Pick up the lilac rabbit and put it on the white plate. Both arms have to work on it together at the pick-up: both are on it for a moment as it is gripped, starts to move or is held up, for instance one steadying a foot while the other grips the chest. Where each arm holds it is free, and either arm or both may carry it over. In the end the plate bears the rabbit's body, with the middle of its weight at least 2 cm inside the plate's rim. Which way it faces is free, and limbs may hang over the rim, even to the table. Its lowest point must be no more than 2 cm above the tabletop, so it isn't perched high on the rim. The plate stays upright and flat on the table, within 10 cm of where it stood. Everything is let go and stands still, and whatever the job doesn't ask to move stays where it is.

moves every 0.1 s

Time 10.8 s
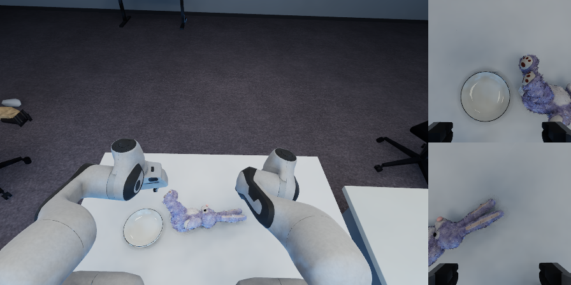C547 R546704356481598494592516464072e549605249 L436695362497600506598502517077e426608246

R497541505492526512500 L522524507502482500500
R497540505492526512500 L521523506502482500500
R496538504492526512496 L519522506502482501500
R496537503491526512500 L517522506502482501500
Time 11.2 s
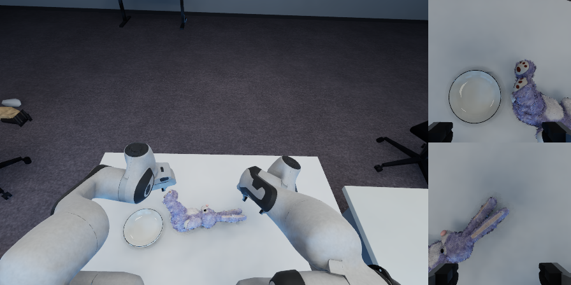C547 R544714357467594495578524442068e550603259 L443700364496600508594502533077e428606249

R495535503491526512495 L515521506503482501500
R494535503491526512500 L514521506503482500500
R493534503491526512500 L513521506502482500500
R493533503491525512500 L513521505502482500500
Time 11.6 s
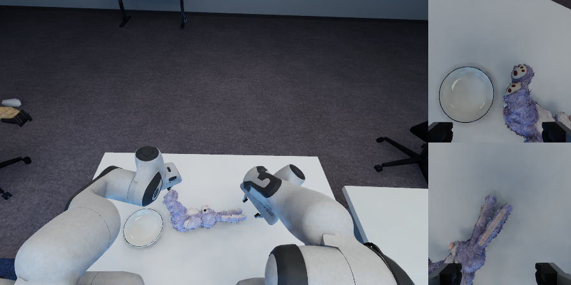C547 R542722358454589498557528423065e551602268 L448704366493599510587501549077e430605253

R493532503491525511500 L512520506502482500500
R494531503491525511500 L512520506502482500500
R492534503492524510496 L513523507502484500500
R492536502492521509500 L515525508502486500500
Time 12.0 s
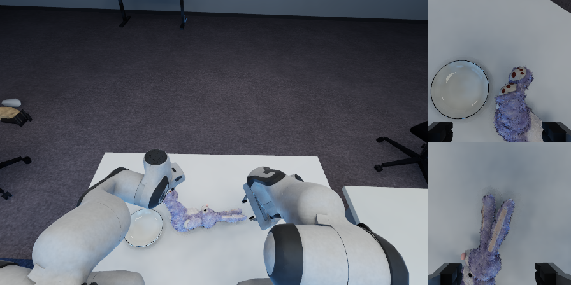C547 R540729360443582505532528410061e551602276 L452708367491599512579500562077e433605257

R492536501493517507500 L515525508501488500500
R495529500495511504500 L510521507500491500500
R496525501496508503500 L506518507500493500500
R496521503497508503500 L503515508501493501500
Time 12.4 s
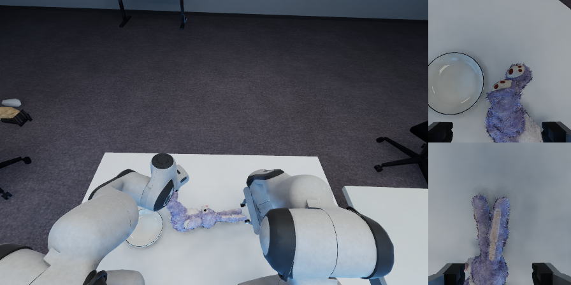C547 R538735359440580508520524405059e551603284 L455713367490599512574499568077e435604262

R496518505498507503500 L502514507501494501500
R496518505499506503500 L501513507501494501500
R496518506499506502500 L501513506501495501500
R497518505498506502500 L500513506501495502500
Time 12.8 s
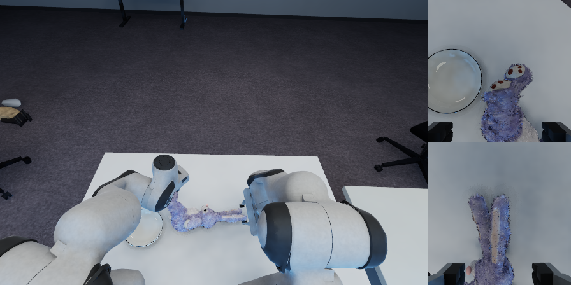C547 R536738360438577512511523403059e551603288 L456715368490599512569498572077e435603265

R497518505498505502500 L500513506500496502500
R497517505498504502500 L500512505500496502500
R498514505499503501500 L500510505500497501500
R498512504 L500507506
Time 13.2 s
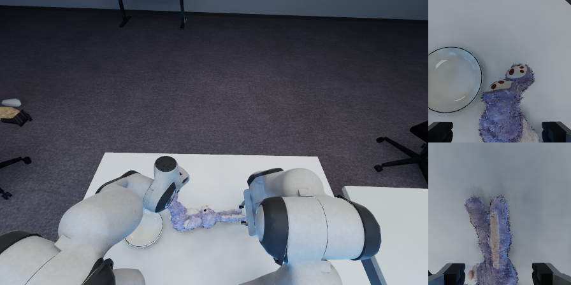C547 R535741360437576513506522403059e550604291 L456717368489599512567498574077e436603267

R499509504 L500506505
R499508503 L500505505
R499508503 L500505505
R499508503 L500505504
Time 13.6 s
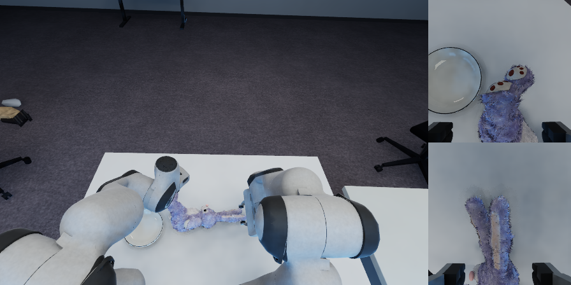C547 R535741360437576513506522403059e550604292 L456718369489599513567498574077e436603268

R500508502 L500504503
R501506502 L500502502
R501504501
R501501501
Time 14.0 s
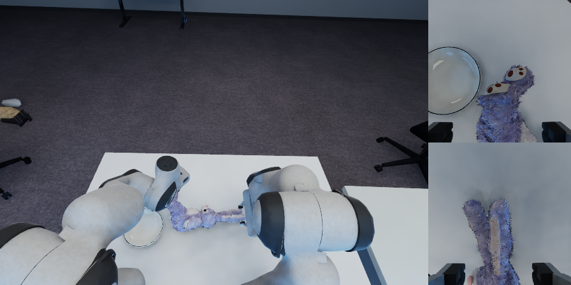C547 R535743361437577513506521403059e550605295 L456719370489599512567499575077e436603270

hold
R501498500
R500498499
R500498499
R500498499
R499498499
R499498499
R499498499
R500498499
R500498499
R500498499
R500498499
R500498499
R500498499
R500498499
R500498499
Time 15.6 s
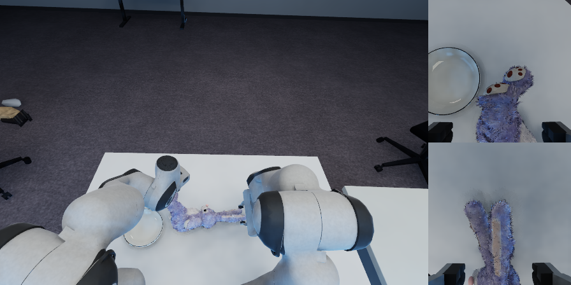C547 R535743361437577513506522403059e550605295 L456718370489599512567498575077e436603270

R500499498
R500499498 L500501498
R500500498 L500501498
R500500498 L499501498
R494507499 L498511499
R488515501501500500500 L498519500501500501500
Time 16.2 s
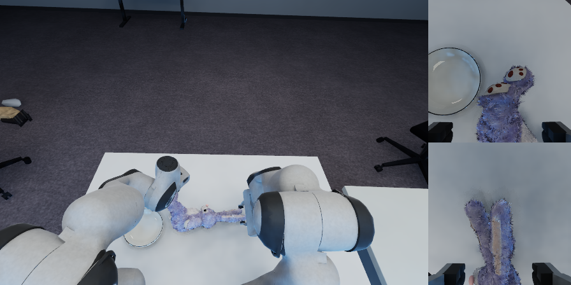C547 R535743361437576514506522403059e550605294 L456719370488599512567499574077e436603269

R483522503 L498527502
R482527503 L499531505
R483530504499498498500 L500532506500500497500
R486530506 L501530508500500496500
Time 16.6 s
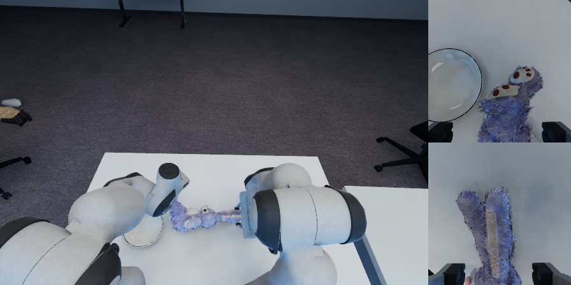C547 R530746360436575516504525403059e548606298 L454725369485598515567499574077e437603273

R490526508 L502525508499500496500
R491523510 L503521508499499496500
R492521511 L504518508499499497500
R491520511 L504517508499499497500
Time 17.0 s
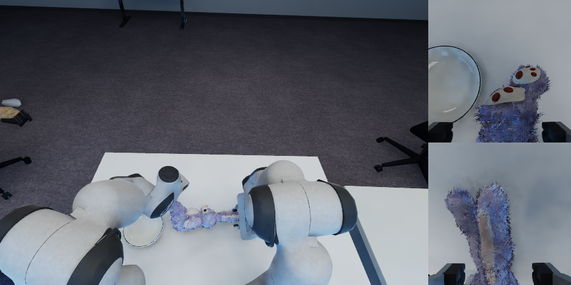C547 R528750360436575516505525403059e546607302 L454729369485598515567499574077e436603279

R491520511 L504517508499500496500
R490521510 L504517509499500496500
R491520510 L504515509499500496500
R493518509 L504513508499499496500
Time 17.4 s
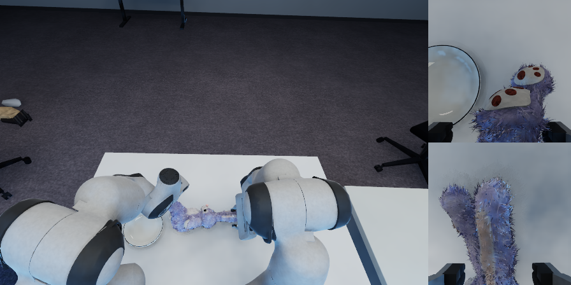C547 R526751361436575516505525403059e546608304 L453732369484597516567499574077e435603282

R495516509 L505510508499499495500
R496514508499499499493 L506507508499499496493
R496513508500499499493 L505506508499500496493
R497512506499499499486 L505506508499500496486
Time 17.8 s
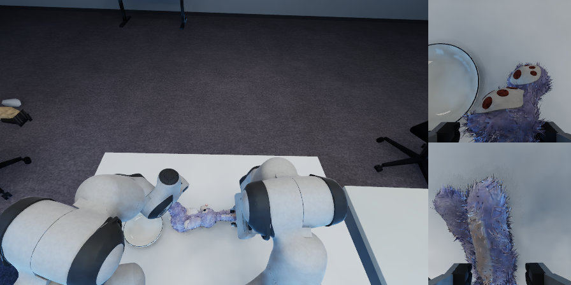C547 R526753363437576516505525403048e545610307 L454733370485598516567498574066e435603284

R498511503499499499486 L504506507499500496486
R499507501499499500493 L504505506498500497486
R501503500499500500486 L502504504498500498486
R501500500500500500486 L502502501499501499493
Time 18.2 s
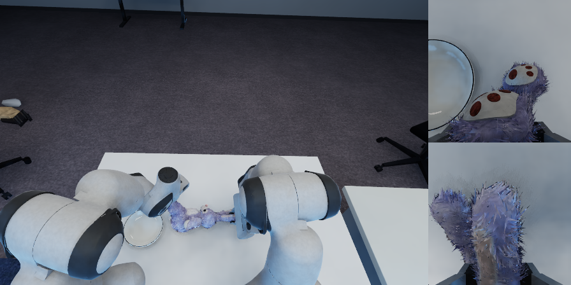C547 R525756363437576514506524403028e544611310 L455734371488598515566497575047e433603287

R501497499500500500486 L501500500500501500486
R501496499500500501486 L500499499500501501486
R501496499500500501493 L500499499500501501493
R501496499500500501493 L500499499500501501493
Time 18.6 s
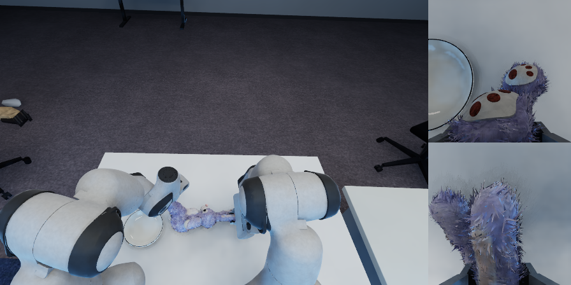C547 R525756363437576514506523403026e544611310 L455734372488598514566497575045e433603288

R501496499500500501493 L500499499500501501493
R501496499
R501496499
R501496499
R500496499
R500497499
R500497499 L500500498
R500497499 L499500498
R500497499 L499500498
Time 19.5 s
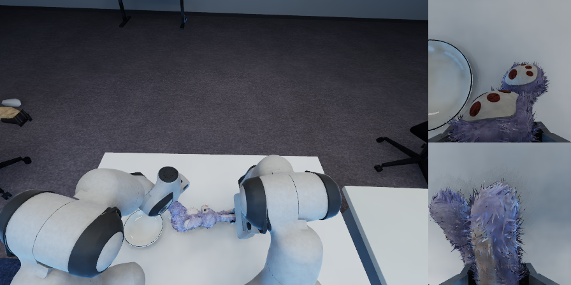C547 R525756363437576515506524403026e544611310 L455734372488598515567496575045e433603288

R499497499 L499500497
R499497499 L498501497
R499498500 L498501497
R499498500 L498501497
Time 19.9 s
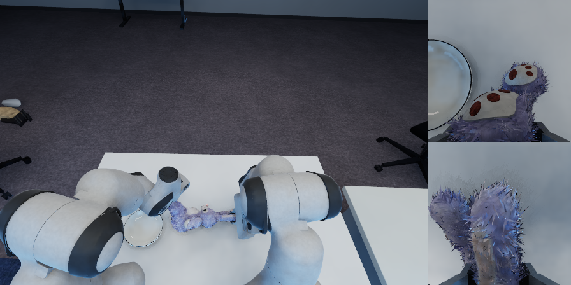C547 R526756363437576514506523403026e545611310 L455734372488598515567497574045e433603288

R499498500 L498501497
R498499500 L498501497
L498501498
L498500498
R499499501 L498500498
R499499501 L498500498
R499499501 L498500498
R499499501 L498500498
R499499501 L498500498
R499499502 L498500498
R499499502 L499500498
R499493502 L499494498
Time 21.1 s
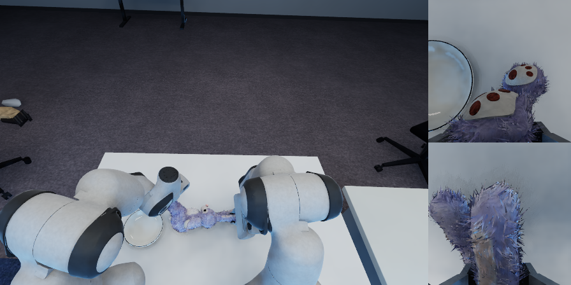C547 R525755363436576514506523403026e545611310 L455734372488598515567497574045e433603288

R499488502 L499488499
R500477501 L500478499
R500468501 L500469499
R501461500 L501461499
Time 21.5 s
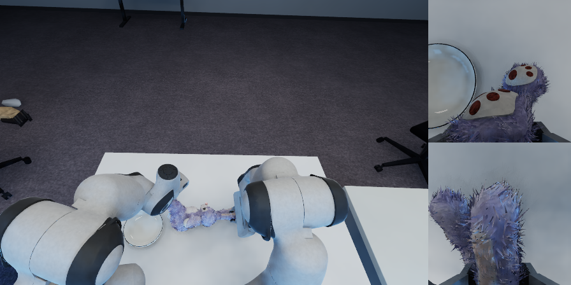C547 R525750363436576513508523403026e545608304 L454729371487598514566498575045e435603281

R501457500 L502457499
R503453496501503499536 L498460500
R505450493501504499536 L494465501500503499490
R507452491501504499525 L491470503500503497490
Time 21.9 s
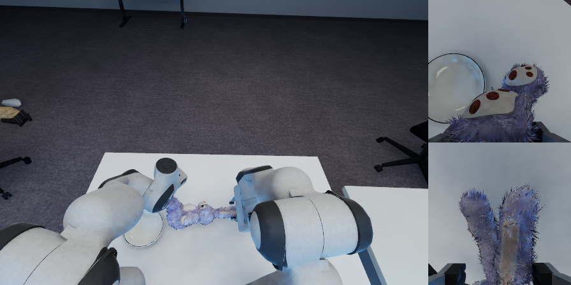C547 R524736364436576514508525403061e548604288 L452719370484598513567501574045e436603270

R508456481500505498500 L484477506501507495490
R509463471499506497500 L477482509503510494490
R510473467498507496500 L477486509503510494490
R516476474499503494500 L471490510504511494490
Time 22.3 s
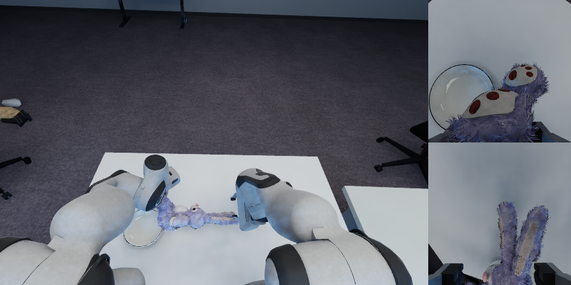C547 R524723360437576516506526403062e551602269 L444717369485598511574503567045e435603266

R523477483499498491500 L468492511505512493490
R528476491499495489500 L463493512506513493490
R522485495499497492500 L474492512506508494490
R521487498499496492500 L473493512506508494490
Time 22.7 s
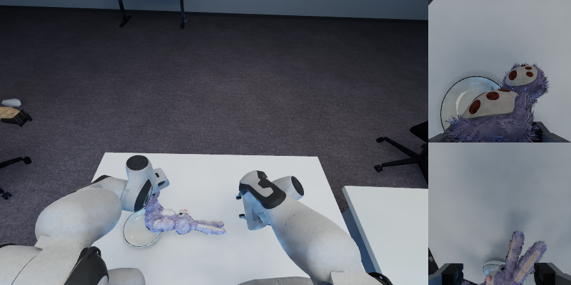C547 R531713356444581515514527405062e551604253 L432718369490599511583503556045e432603266

R521488500498494491500 L471492513506510494490
R524486502498493490500 L463493514507512494490
R518489504498496493500 L472492514507508495490
R518488506498496493500 L471495514507508495490
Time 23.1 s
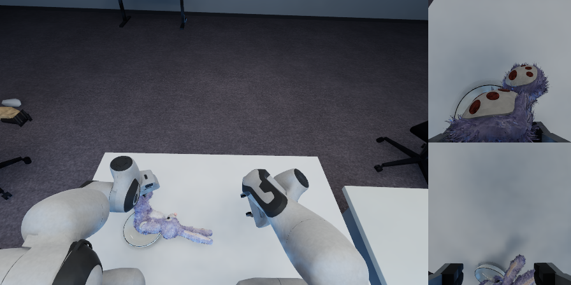C547 R536708356450586511524526407062e550605248 L421719368493599511590501544045e429603266

R517490506498495492500 L473496515506509495490
R517490506498494492500 L472498516506510495490
R516491507498495493500 L473499517506508495490
R512495506498497495500 L482499517506505496490
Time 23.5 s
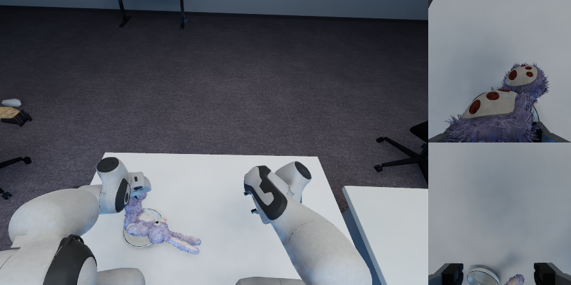C547 R540704357455589508533525409062e548606246 L413719368497599512594499533045e427602266

R511497506498497495500e489497510 L488503518506502497490
R509499505498497495500e489497511 L492506519506500497490
R509500505498496495500 L492508519505499497490
R509500505498496495500 L491508518505498497490
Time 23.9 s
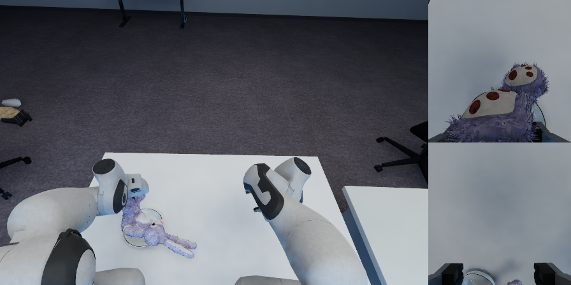C547 R542703357459591507537523410062e546606246 L411721368497599513595499530045e426602268

R509500504499496496500 L491507518505498497490
R509500505499496496500 L491506519505498497490
R509500504499496496500 L491506519506498497490
R508501504499496497500 L491505519506497497490
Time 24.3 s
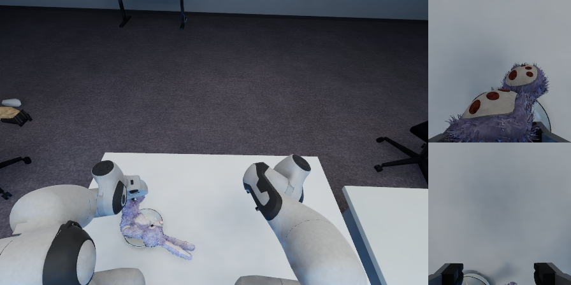C547 R543701358462592506540522411062e546606246 L409724368498599513596498529045e425602271

R506502504499497498500 L493502518506497497490
R505503504 L494500518505497498490
R505504504 L495498518505497498490
R505504503 L495497518506497498490
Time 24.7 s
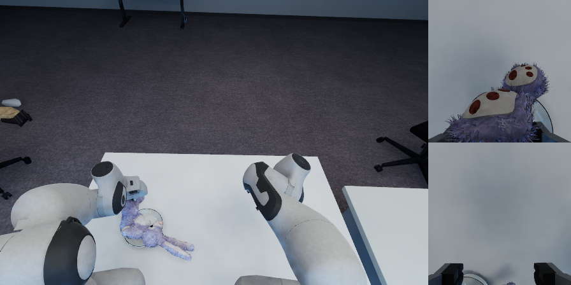C547 R543701358463593505542522412062e545606246 L409725368498599512596498529045e424602273

R505504503 L495497518506497498490
R504504504 L495497518506497498490
R503504504 L496498515504497498490
R501504504 L497499512502498499490
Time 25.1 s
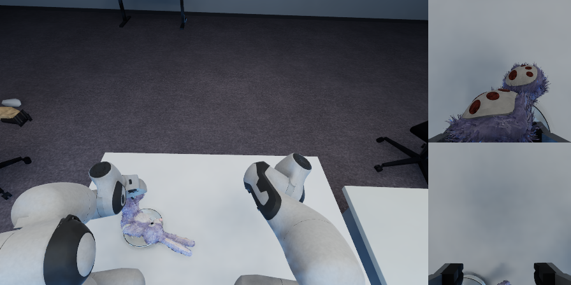C547 R544701358464593505542521412062e545606247 L408724371499599517595495531045e424602274

R500504504 L498499509
R500504503 L499499506
R500503503 L500499503
R500502502
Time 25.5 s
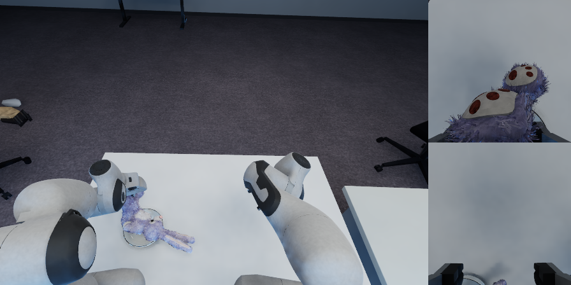C547 R545702358464593504543520412062e545605249 L408724373500599517595495531045e423602276

hold
L501499498
L501499498
L501499498
L501499498
L501499498
L501499498
L500499498
L500499498
L500499498
L500499498
L500499498
L500499498
L500504498
L500509498
